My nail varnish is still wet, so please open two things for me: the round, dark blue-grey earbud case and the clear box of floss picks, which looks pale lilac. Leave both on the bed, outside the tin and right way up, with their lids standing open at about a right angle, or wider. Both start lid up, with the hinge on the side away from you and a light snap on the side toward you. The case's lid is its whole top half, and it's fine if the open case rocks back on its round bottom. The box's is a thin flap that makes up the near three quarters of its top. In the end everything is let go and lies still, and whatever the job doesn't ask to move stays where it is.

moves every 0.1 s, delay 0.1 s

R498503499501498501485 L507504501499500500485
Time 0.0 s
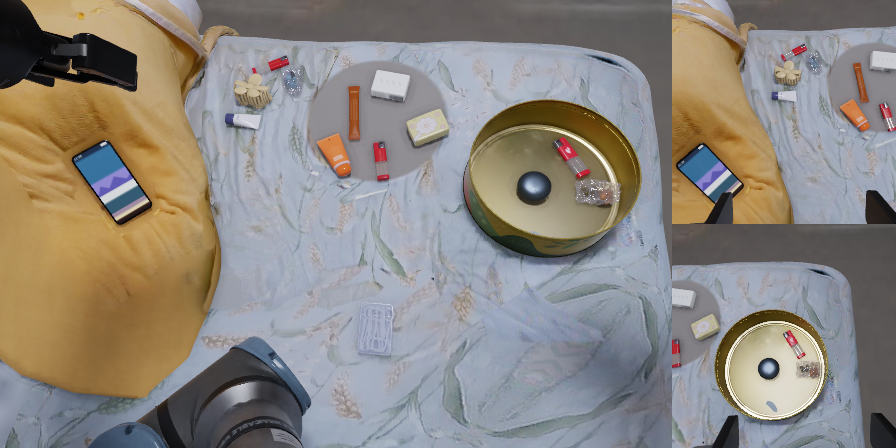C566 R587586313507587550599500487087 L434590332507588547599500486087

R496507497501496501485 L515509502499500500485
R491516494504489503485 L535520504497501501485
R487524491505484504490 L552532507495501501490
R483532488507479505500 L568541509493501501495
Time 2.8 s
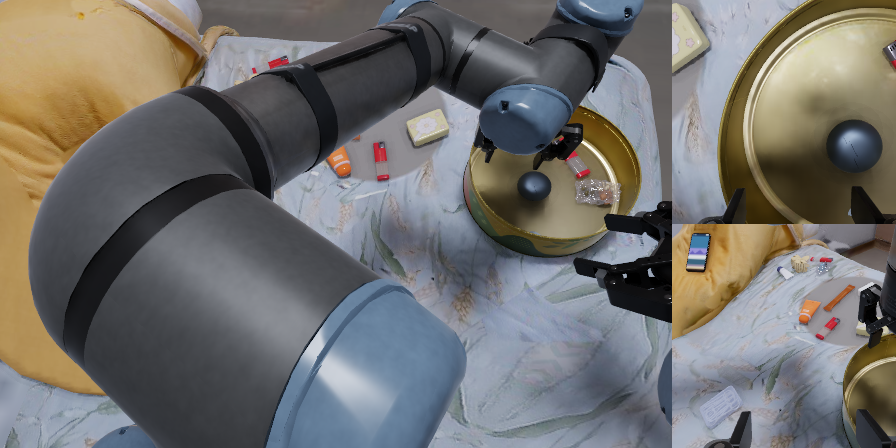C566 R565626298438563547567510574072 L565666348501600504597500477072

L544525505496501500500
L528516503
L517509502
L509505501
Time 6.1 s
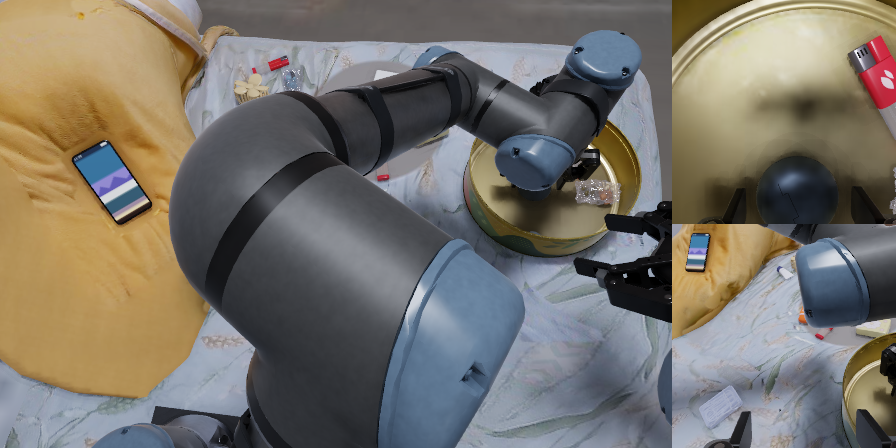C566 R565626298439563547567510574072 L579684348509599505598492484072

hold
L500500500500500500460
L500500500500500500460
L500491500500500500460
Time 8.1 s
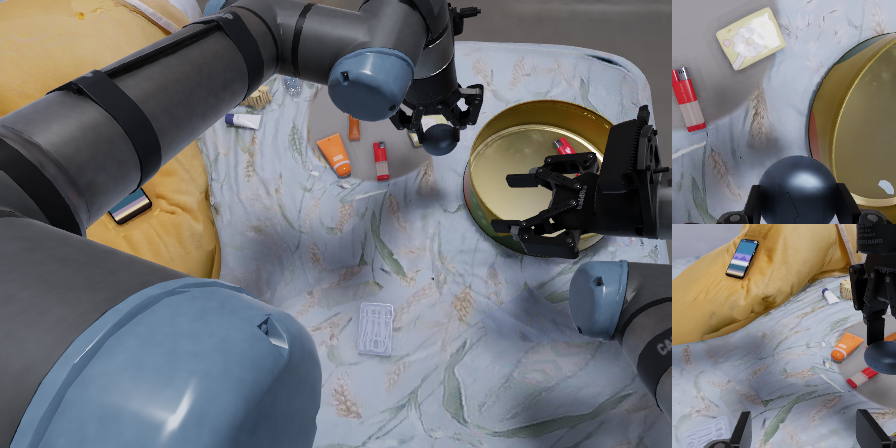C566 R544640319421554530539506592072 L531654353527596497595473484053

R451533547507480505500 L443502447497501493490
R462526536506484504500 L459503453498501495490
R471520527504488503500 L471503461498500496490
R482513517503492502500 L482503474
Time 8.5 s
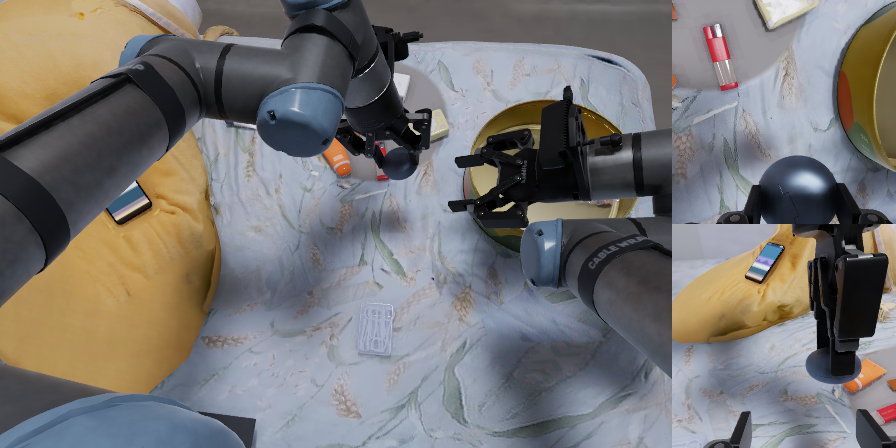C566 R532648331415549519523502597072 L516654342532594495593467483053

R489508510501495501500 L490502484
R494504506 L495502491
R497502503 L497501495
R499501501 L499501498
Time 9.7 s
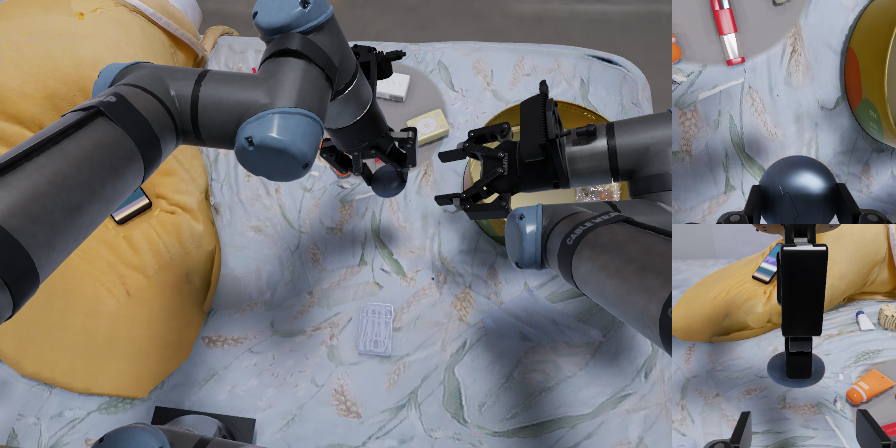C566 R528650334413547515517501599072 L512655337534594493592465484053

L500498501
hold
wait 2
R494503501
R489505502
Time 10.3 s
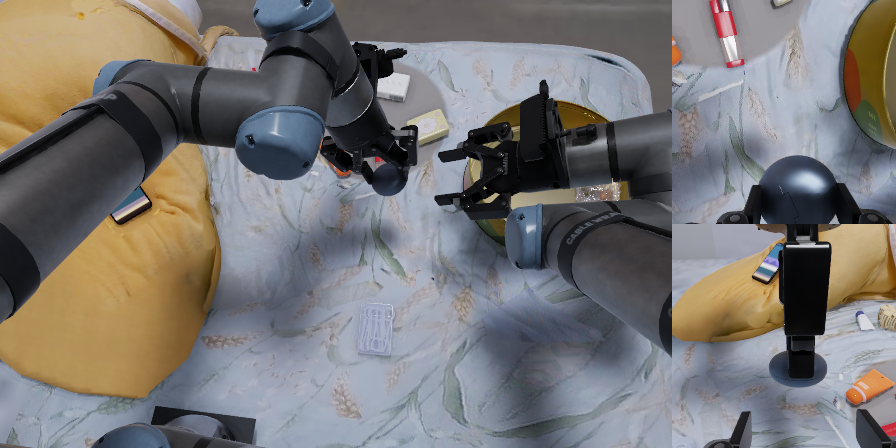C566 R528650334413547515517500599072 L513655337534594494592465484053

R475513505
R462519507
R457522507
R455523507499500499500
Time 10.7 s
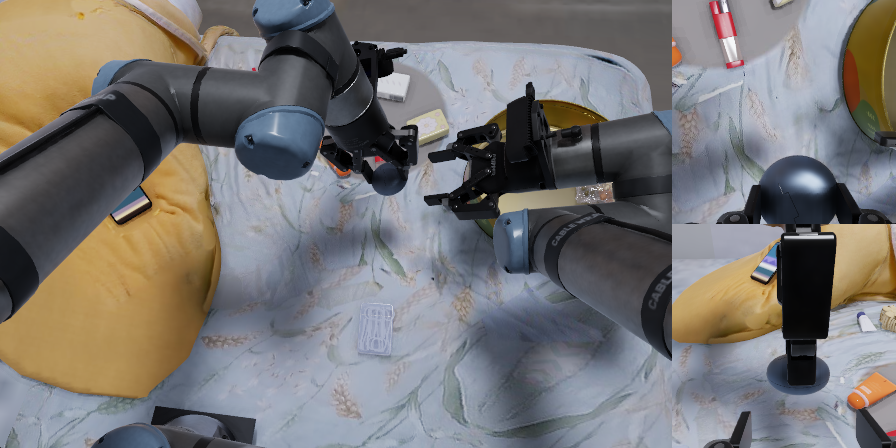C566 R523652335413547515517500599072 L512654337534594494592465484053

R462519506
R470516504
R480511503
R488507502
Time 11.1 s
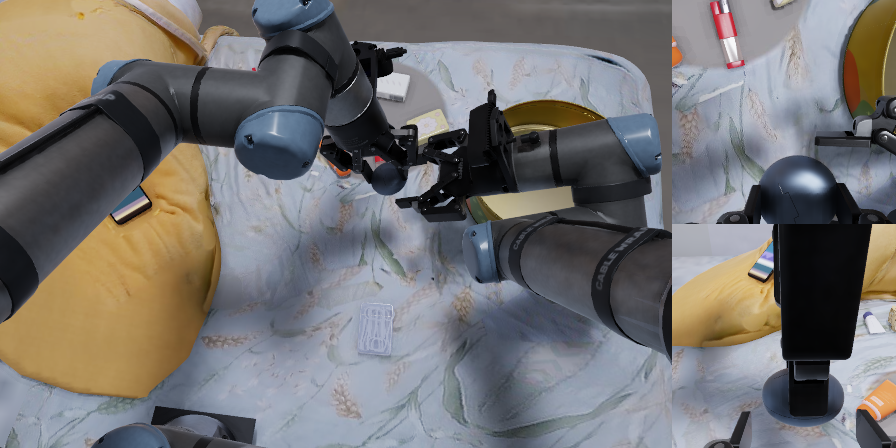C566 R514657337413548515517501599072 L512654337534594494592465484053

R494504501
R497502501
R498501501
R499501500
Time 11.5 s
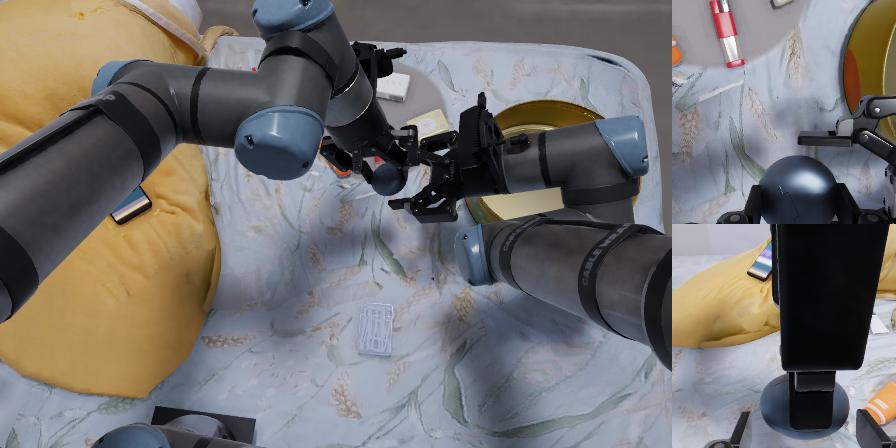C566 R512658337413548514517501599072 L512654337534594494592465484053

hold
hold
hold
R501500500500500500460
R501499500500500500460
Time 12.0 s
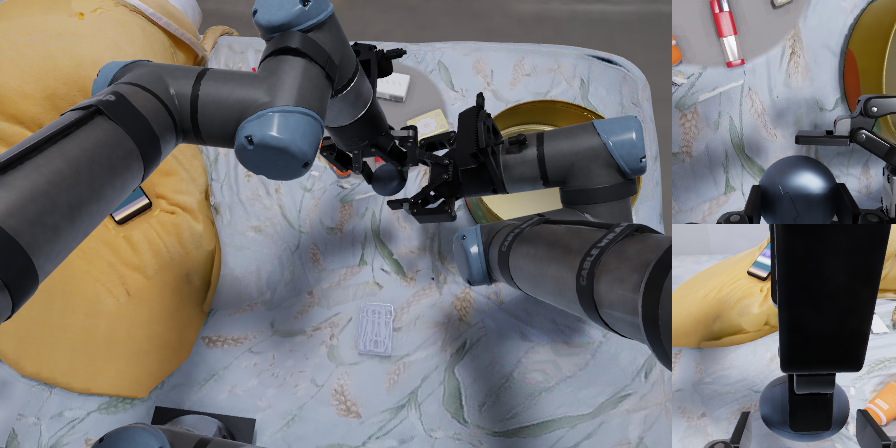C566 R512658337414548514517501599072 L512654337534594494592465484053

R501500500500500500460
hold
R501499500500500500460
R501499500500500500460
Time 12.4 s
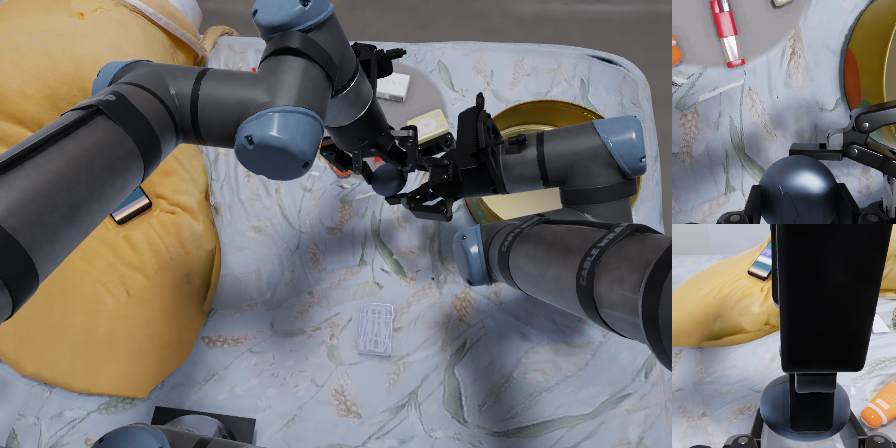C566 R512659337414548514517501599052 L512655337534594494592465484053

R501499500500500500460
R501499500500500500460
hold
hold
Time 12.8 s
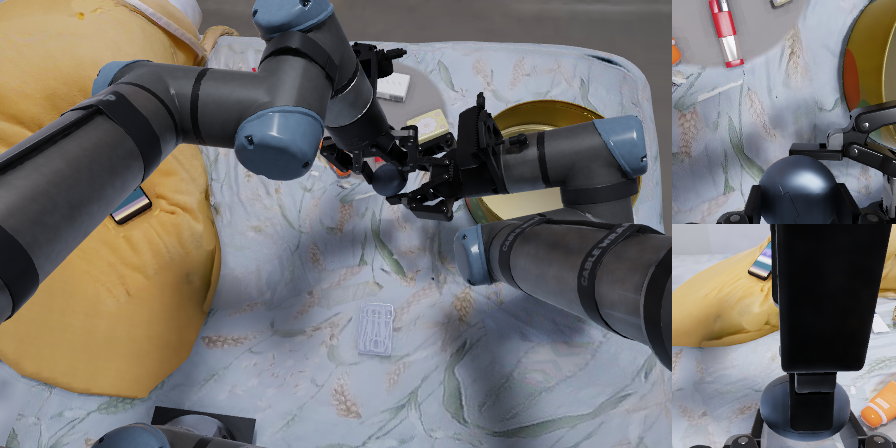C566 R512658337414548514517501599052 L513654337534594494592465484053

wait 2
L499500500499501501490
R500500501502500500490 L499500500498501501490
R501501502506498500490 L499499501493503502490
R501501502509497499490 L498498501490505503490
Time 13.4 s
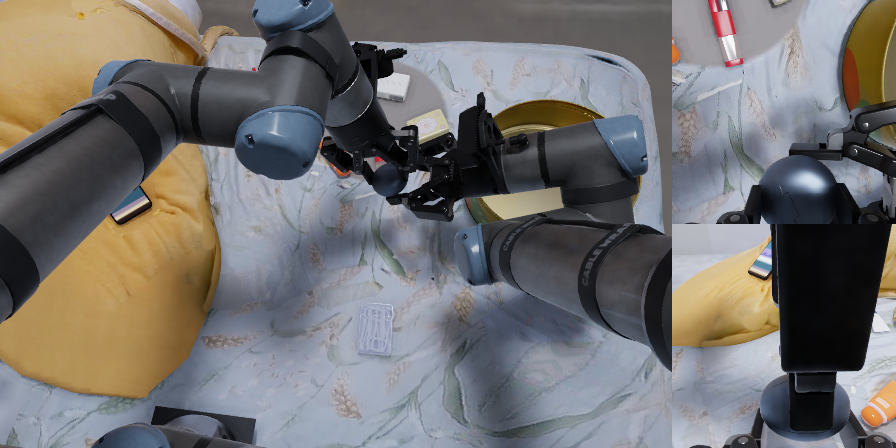C566 R512658337414548514517501599052 L513654337534594493592465484053

R502503503514495498490 L498496501483507504490
R502504503517494497490 L497495502479509504490
R503505504521492496490 L497493503473510505490
R503505505524491496490 L497492504470512506490
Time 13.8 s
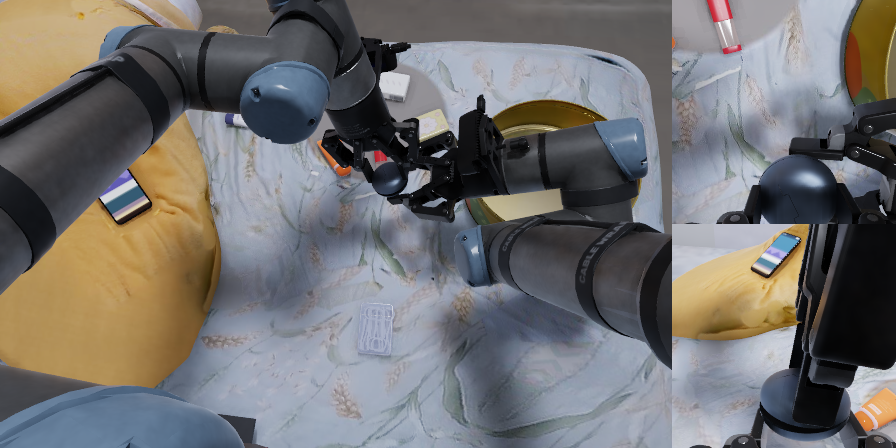C566 R512659337414548516513491599052 L512654337531593480592465484053

R503505505526490496490 L497492505467513506490
R503505505527490496490 L497492505466513506490
R503504506528490496490 L497492506466514506490
R503504506528490495490 L497492507466514506490
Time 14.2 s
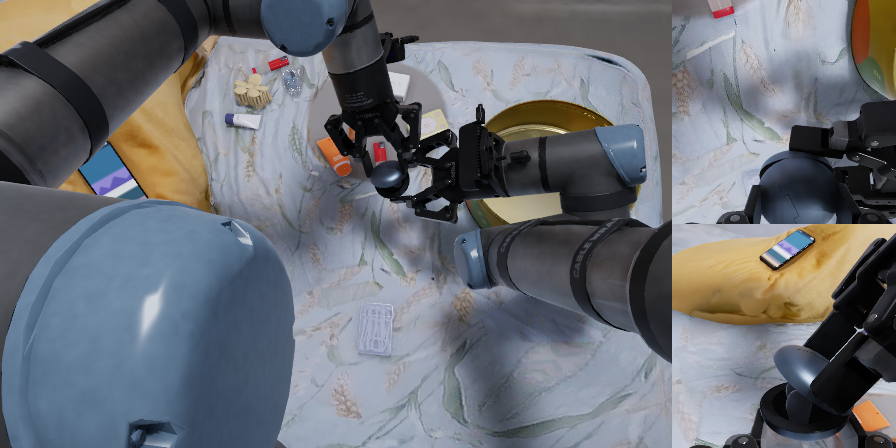C566 R513660339414548519505471595052 L512652338524585453592465484052

R502503506528490495490 L497492508466514506490
R502503506528490495490 L497493508466513506490
R502502506525490496490 L498494508469512506490
R501502505522491497490 L498496508473511505490
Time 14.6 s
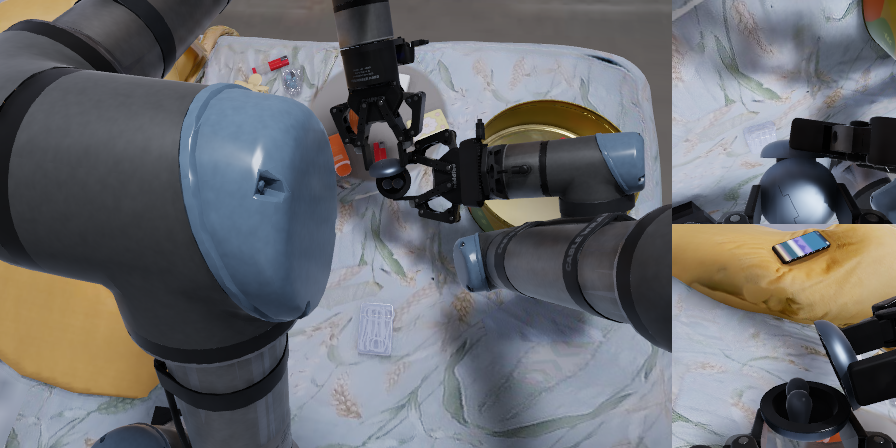C566 R514661340414546522495450586052 L512650339513568428592465484052

R501501504517493498490 L499497508479508504490
R500501503513495498490 L499498507485507503490
R500500502508497499490 L499499505491504502490
R500500501505498499490 L499500504495503501490
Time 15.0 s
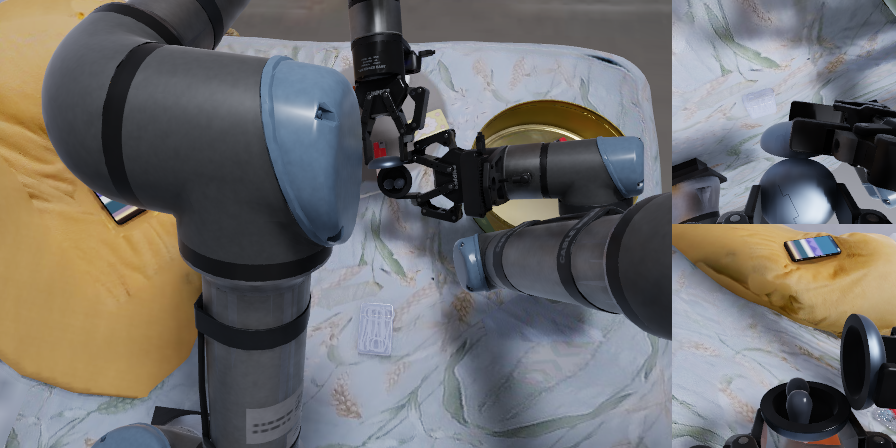C566 R514662342414545524489437577052 L511649340505553415592465484052

R499500500503499500490 L499500504
L499500503
L499500503
L499501503
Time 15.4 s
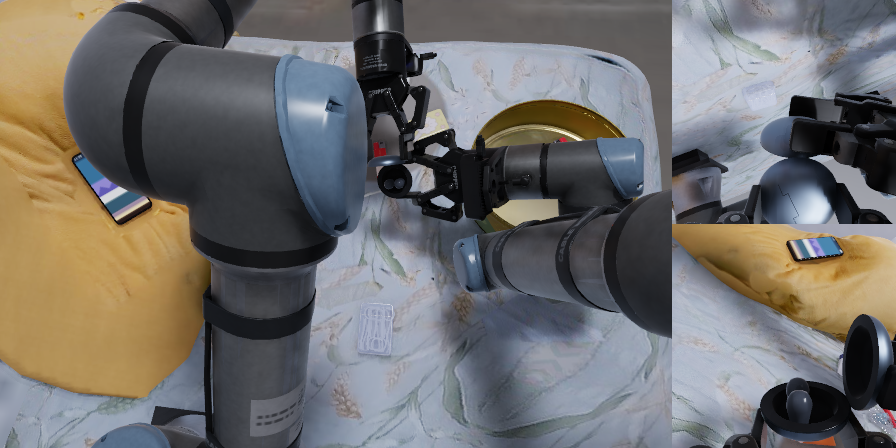C566 R514662342414545525488435575052 L511649340503550413592465484052

L499501503
L499501503
L499500503501500500524
L499500503501500500524
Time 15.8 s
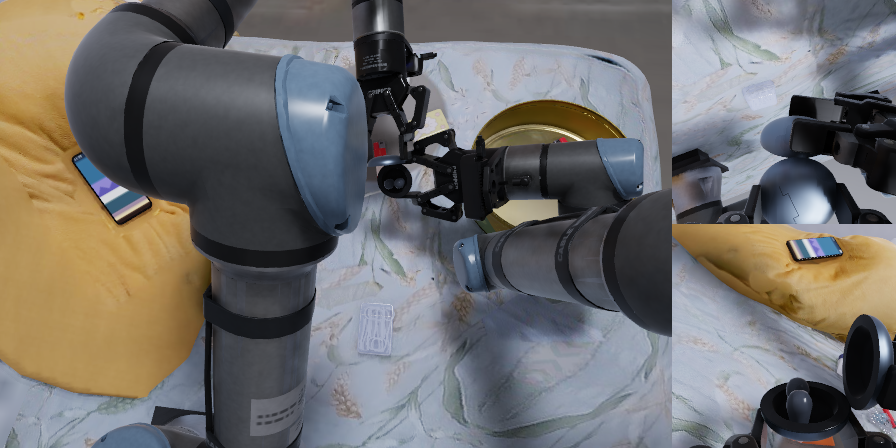C566 R514662342414544525488435575052 L511649340503549413592465484052

L499495509501500500524
L499489515501500500524
L491479527502500500522
L483470535504499501505
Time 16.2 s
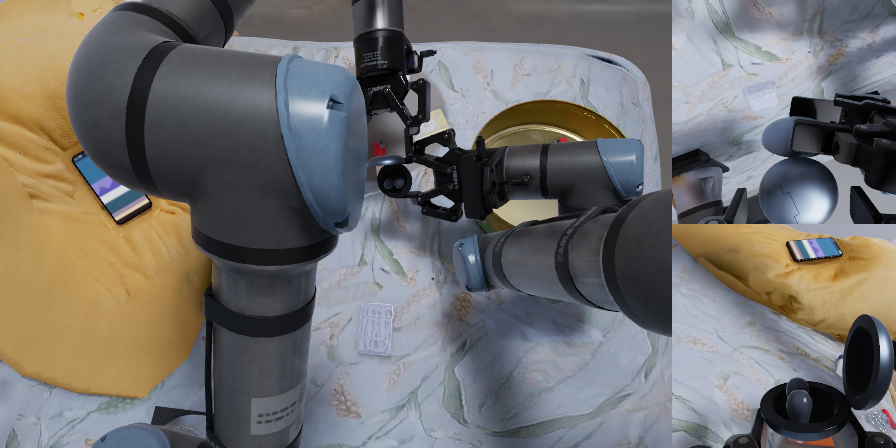C566 R514662342414544525488434574052 L511648342503550413592465483076

R504501493497501500490 L458474533509498502500
R508503487493503500490 L436481527514496503500
R519507470484508501490 L433496509519495504500
R529510455477513502490 L437508492522494505500
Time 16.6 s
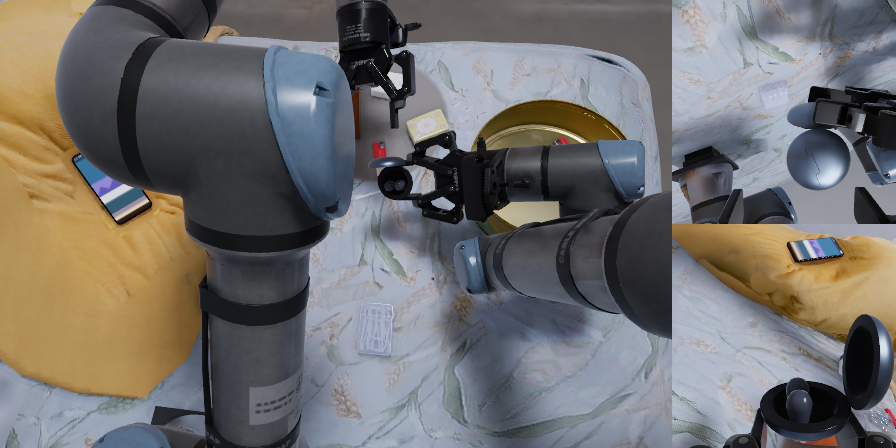C566 R515662340414545525489436576052 L503643349504555417593467483076

R538514442470517502490 L462526467523493506500
R544517433465520502490 L485539448524493506500
R547518427462521502490 L504549434524493506500
R549519424461522502490 L516556425524493506500
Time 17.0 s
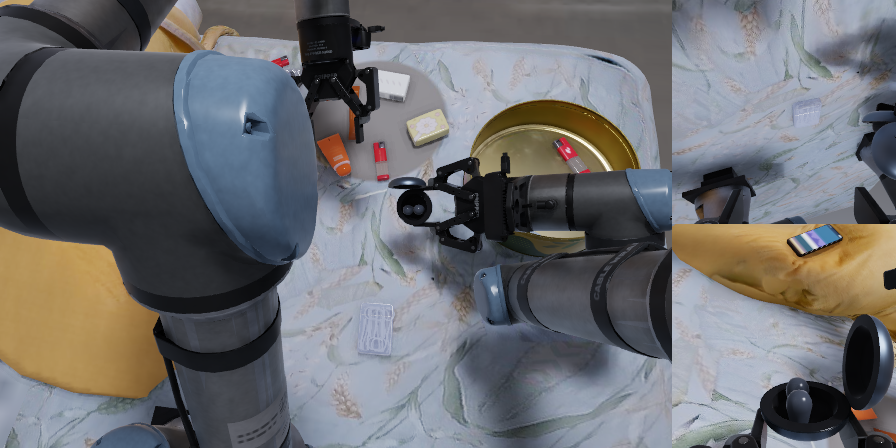C566 R523665328416549525500455589052 L492648344505570428595475483076

R548522425461522503490 L523559420524493506500
R546524426463521503490 L526560418524493505500
R536539442471517502490 L527560419524493505500
R526552457479512502490 L527559420524493505500
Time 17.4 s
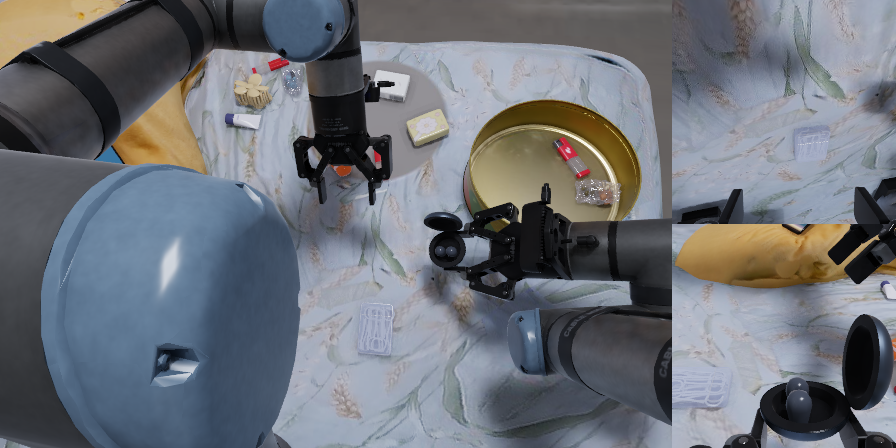C566 R536671308420556522519489597052 L498663323505584446597484484076

R516559474487508501490 L524553428521494505500
R509561485493504501490 L521547435519494504500
R504550492496502500490 L516536450515496503500
R502540496 L512527462511497502500
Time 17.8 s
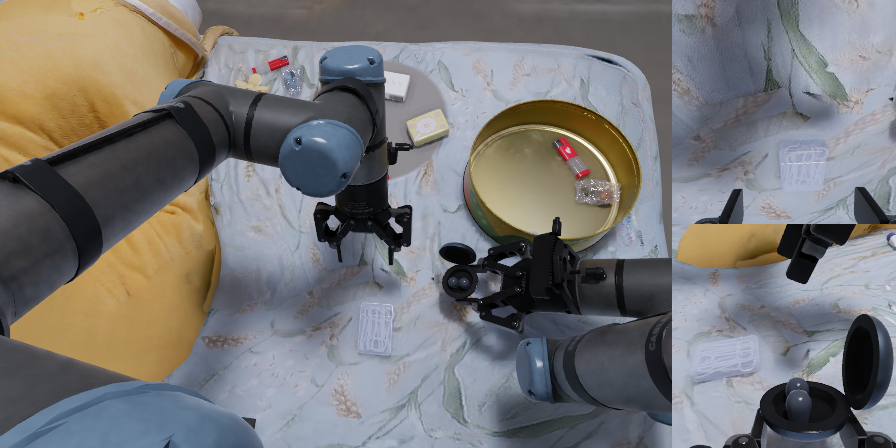C566 R539683303421557521525499597052 L503675308504592460599490487076

R501526497 L507517476508498501500
R501516499 L504510486505499501500
R501509499 L502505492
R501505500 L501502496
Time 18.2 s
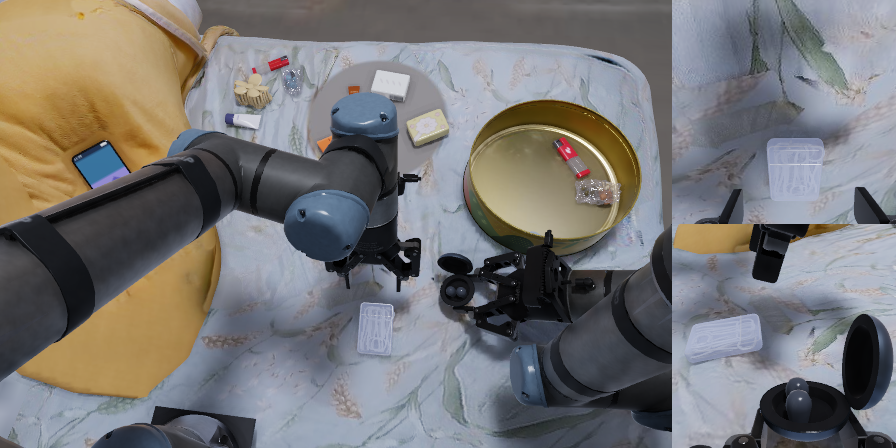C566 R540691302421557521525500597052 L505680300503594467599492488076

R501502500
hold
hold
hold
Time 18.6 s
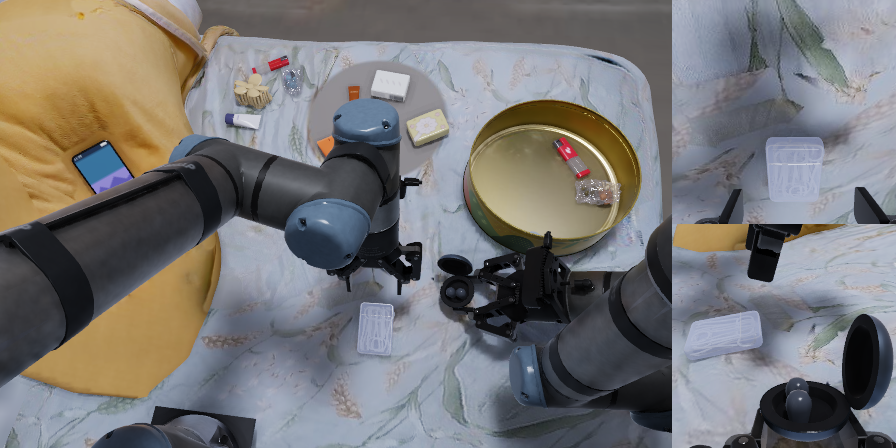C566 R540691302421557521526500597052 L506680300503595468599493488076

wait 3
R499501500
R499502500
R499502500
R499503500
R499504500
R499503500
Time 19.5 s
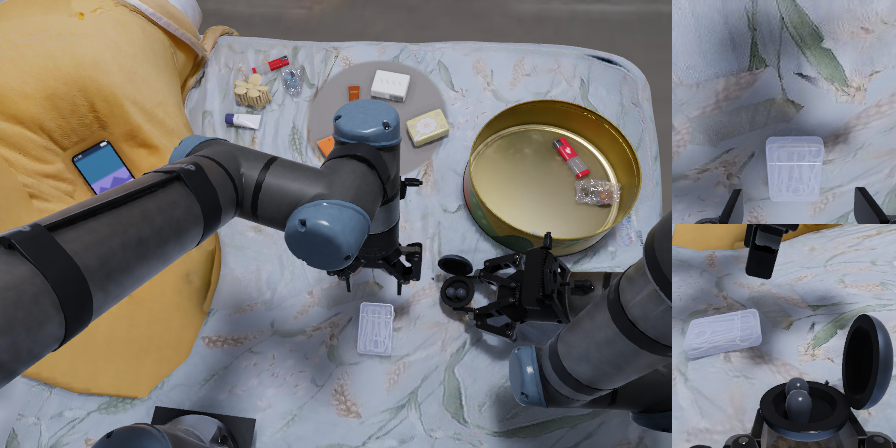C566 R540692302421558521526500597052 L506680300503595468599493488076

R500504500
R500504500
R500503500
R500503500
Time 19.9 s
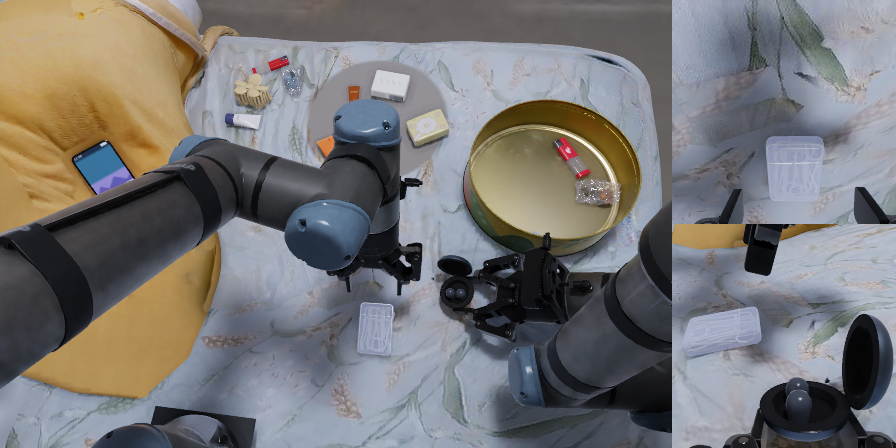C566 R540693302421558521526500597052 L506680300503595468599493488076

R499503500
R499503500
R500500500
hold
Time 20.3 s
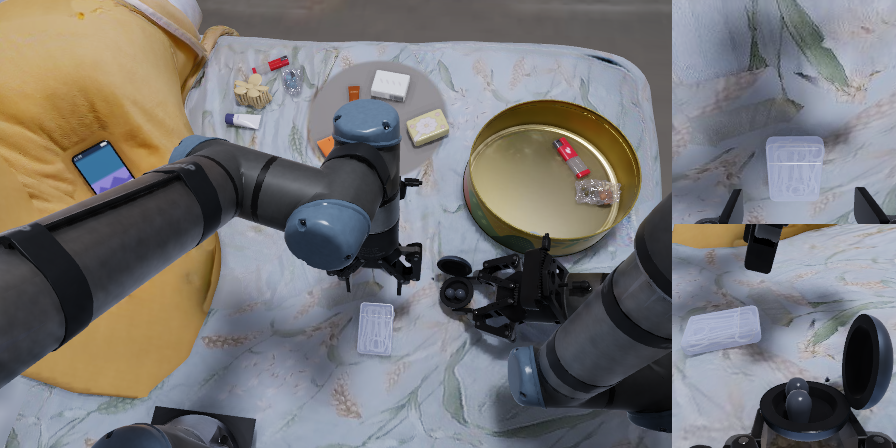C566 R540693302421557521526500597052 L506680300503595468599493488076

R500499500
R500498499
R500497499
R500497499
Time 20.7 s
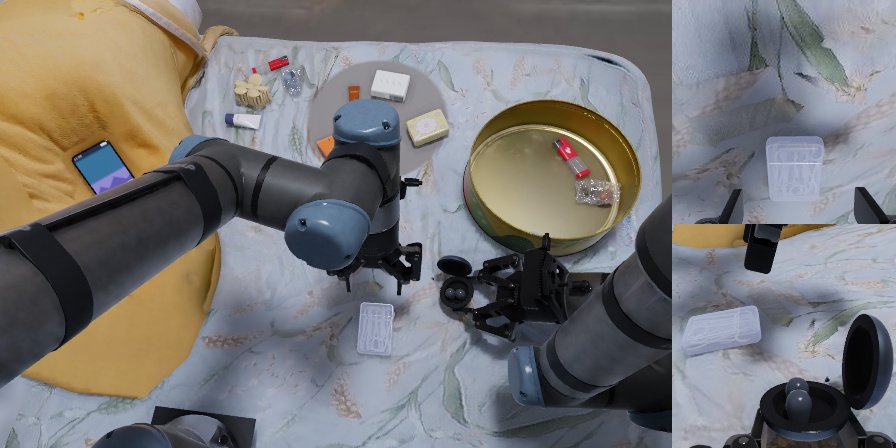C566 R540693302421558521526500597052 L506680300503595468599493488076

R500498499
hold
hold
hold
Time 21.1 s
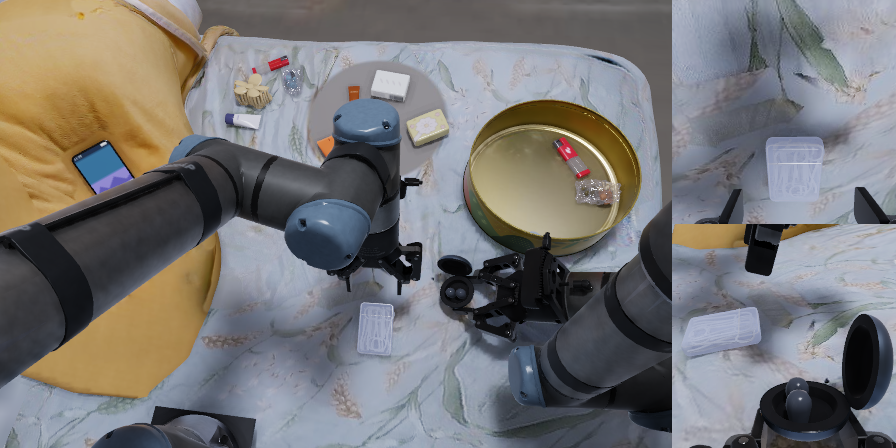C566 R540693302421558521526500597052 L506680300503595468599493488076

R500500500500500500535 L500502500
R499500500500500500535 L500505500
R499500500500500500535 L501512499
R499500500500500500535 L501518498501500499500
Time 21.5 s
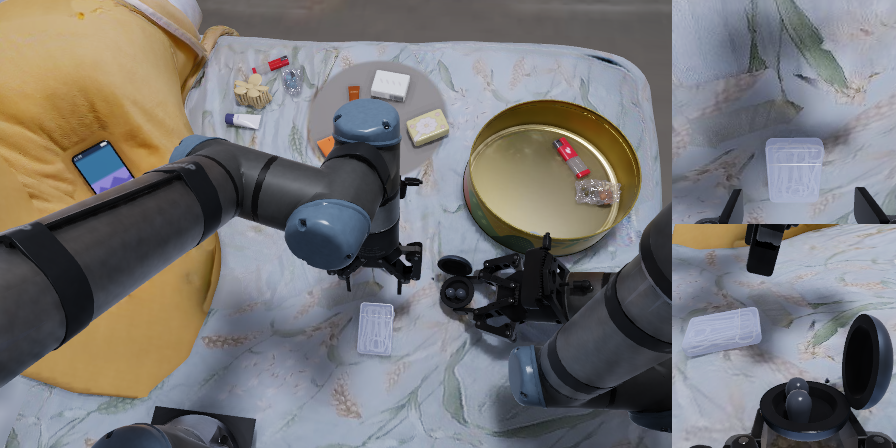C566 R540693302421558521526500597055 L506680300503595468599493488076

R504493498500500500529 L502524496
R508486496500500500513 L501529493
R518468492 L502531492
R526450488 L502532491501499499500
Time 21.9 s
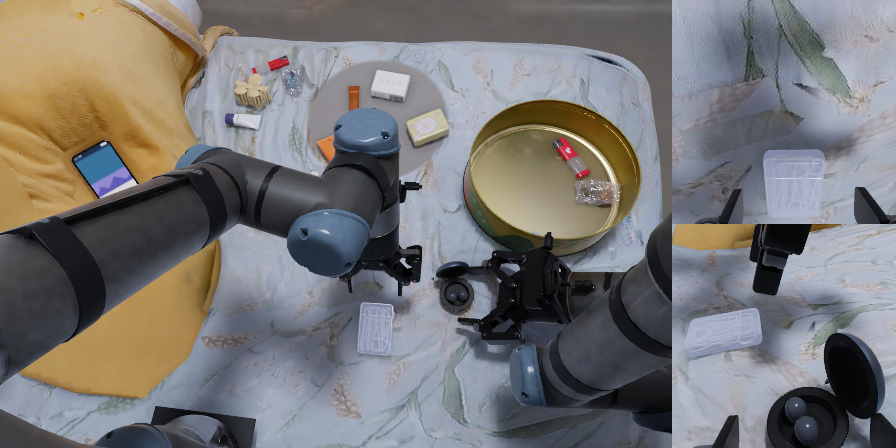C566 R541691301421558521526500597087 L506685300504595469599492488076

R525432487 L501531491
R521418486 L501531490
R514410488 L501528490
R509406490 L500525490
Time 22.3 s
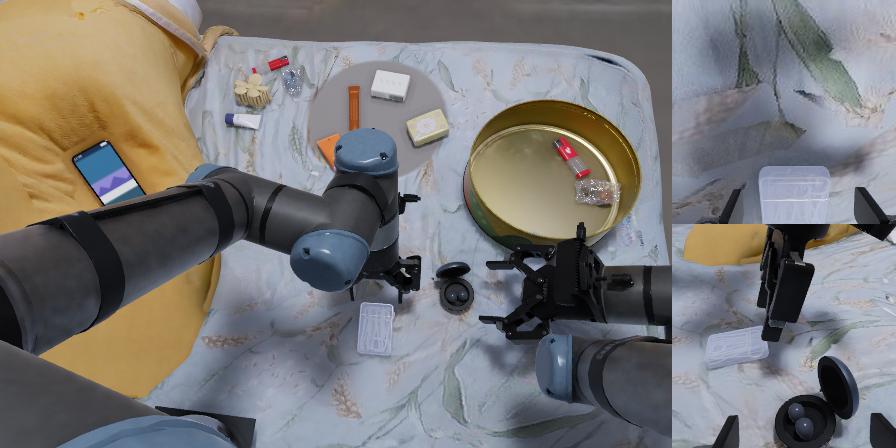C566 R547674299421558521526500597087 L507693299505595471599491489076

R499422512505500503500 L500520491
R491439534510500504500 L500515492
R484458557514500506500 L500511493
R479473573517500508500 L499507494
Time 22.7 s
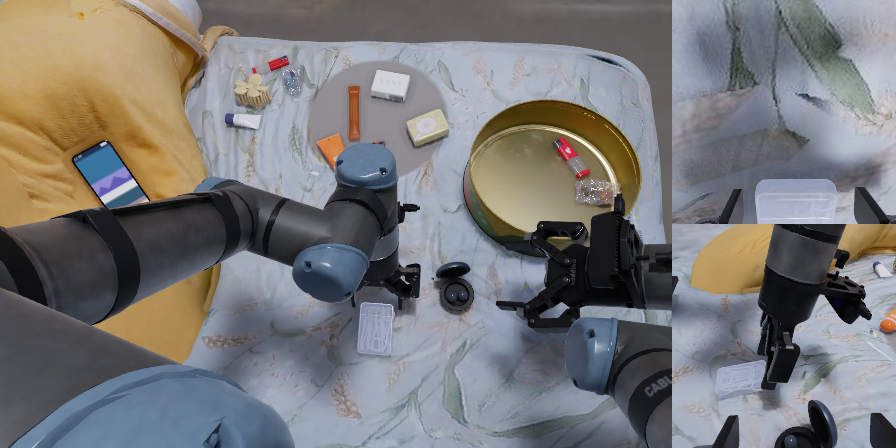C566 R547658301420556523526497597087 L507697298505596471599491489076

R478483575517499508500 L499504495
R479489572516499508500 L499503495
R483494557513499506500 L499502496
R486496543510499505500 L499502496
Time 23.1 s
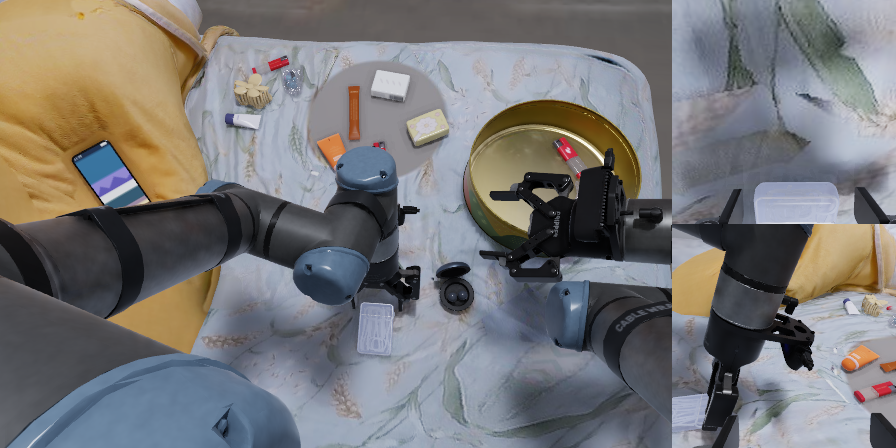C566 R542653318417547530526486595087 L507698297505596471599491489076

R491498528506500503500 L499502496
R494499517504500502500 L500501497
R497499509
R498499505
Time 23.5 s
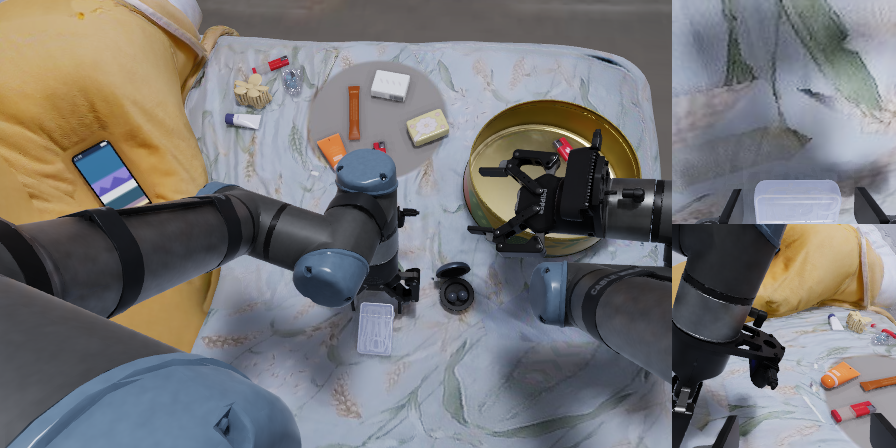C566 R540652326416543533527480594087 L507698297505595470599491489076

R499499502
hold
hold
hold
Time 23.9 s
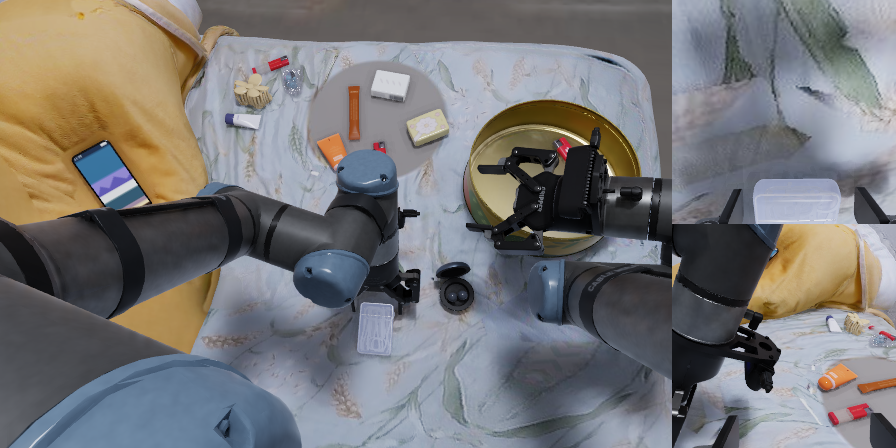C566 R539652327415542533527480594087 L507699296505595470599491489076

hold
L500500501500500500460
L500500501500500500460
L500500501500500500460
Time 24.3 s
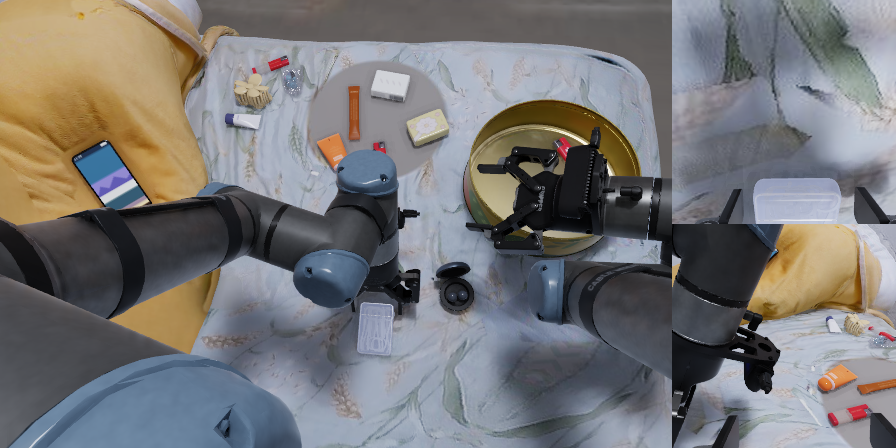C566 R539652327415542533527480594087 L507699296505595470599491489076

hold
L500500501500500500460
L500499501500500500460
L500492502500500500460
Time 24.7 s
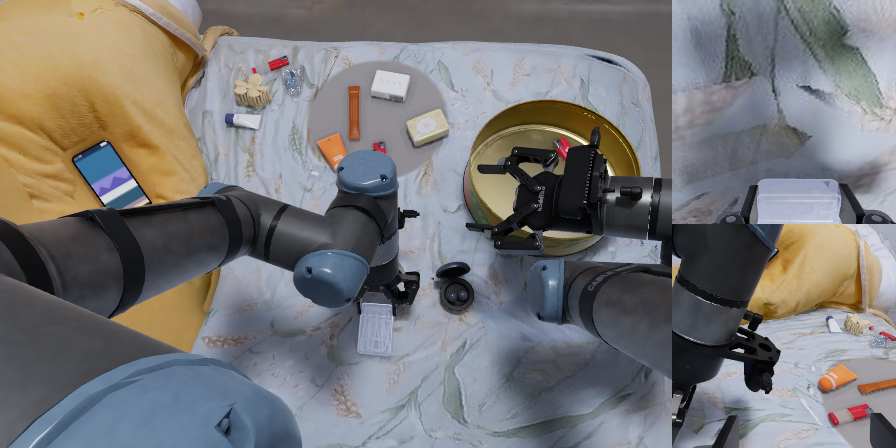C566 R539652327415542533527480594087 L507699296505595470599491489056

L500484502500500500460
L503467511500499499490
L506453520499498498490
L512446539498496495490
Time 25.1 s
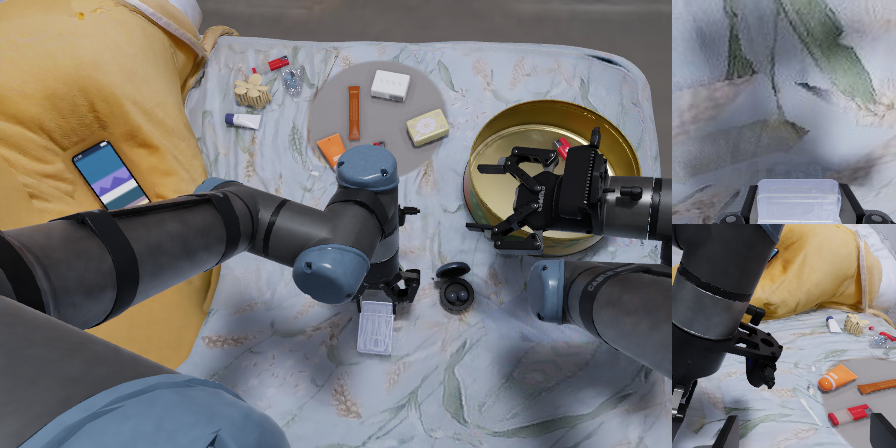C566 R539652327415542533527480594087 L507694297505595469599491489056

L517444555497494493490
L521445568496492491490
L524447577496491490490
L525448581495491490490
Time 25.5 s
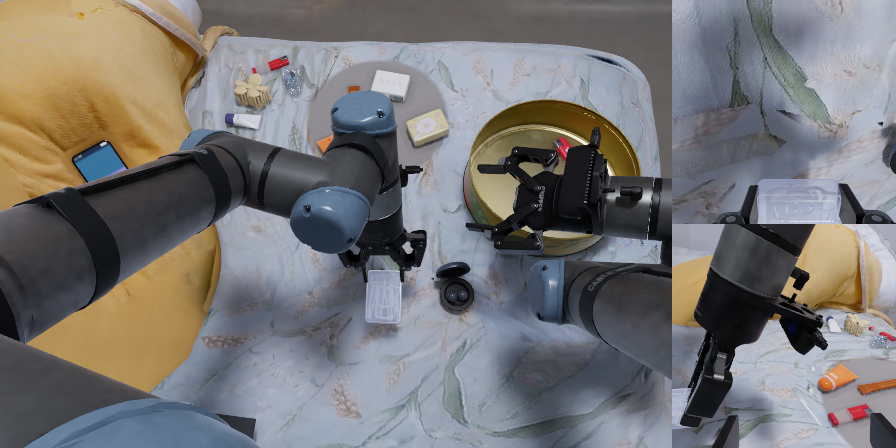C566 R539652327415542533527480594087 L511682308511594468599486494056

L525449583495491490490
L525450583495491490490
L525451583495491490490
L523456575495491490490
